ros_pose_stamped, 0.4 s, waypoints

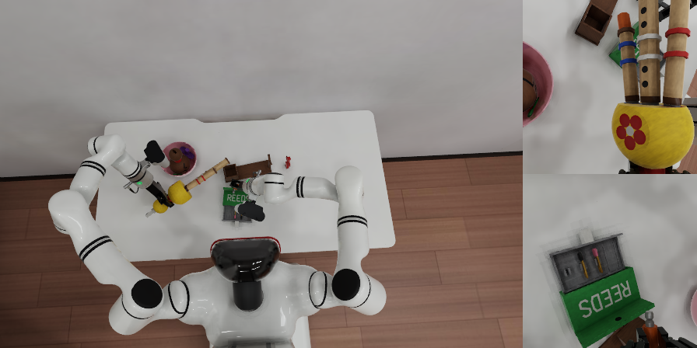R 365 44 126, 27 39 -88, 29 84 46, 16. L 308 278 201, -25 -26 -93, -81 -47 35, 30. Camera 42 -31 1300, 30 -2 -95, -6 -100 0
right_pose: {position: {x: 0.3648, y: 0.0439, z: 0.1260}, orientation: {x: 0.178, y: 0.953, z: 0.223, w: 0.099}}
right_gripper: {position: 0.0162}
left_pose: {position: {x: 0.3078, y: 0.2781, z: 0.2010}, orientation: {x: 0.855, y: -0.485, z: -0.048, w: 0.179}}
left_gripper: {position: 0.0299}

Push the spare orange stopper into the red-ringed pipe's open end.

right_pose: {position: {x: 0.4045, y: 0.0207, z: 0.1651}, orientation: {x: 0.248, y: 0.922, z: 0.263, w: 0.140}}
right_gripper: {position: 0.0000}
left_pose: {position: {x: 0.3050, y: 0.2388, z: 0.1792}, orientation: {x: 0.883, y: -0.431, z: -0.051, w: 0.182}}
left_gripper: {position: 0.0000}
